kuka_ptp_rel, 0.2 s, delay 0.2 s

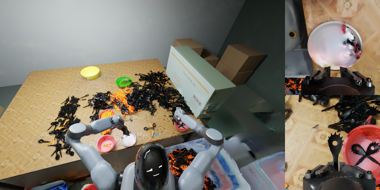R joints 35 48 -85 72 140 -38 40, 652 -296 137, 33 -3 -95, -9 -100 0, 13. L joints -43 -38 101 -93 121 -26 -38, 472 188 106, 5 -38 -92, 97 26 -6, 23. Camera -109 45 1310, 70 2 -71, 7 -100 3

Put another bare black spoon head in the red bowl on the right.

R: PTP_REL {A1 1.16, A2 -1.14, A3 -2.65, A4 -1.85, A5 -1.33, A6 -0.17, A7 -3.54}
R: GRIP(0.0)
L: PTP_REL {A1 1.75, A2 -4.31, A3 -2.22, A4 1.76, A5 -3.77, A6 -3.39, A7 3.43}
L: GRIP(24.5)
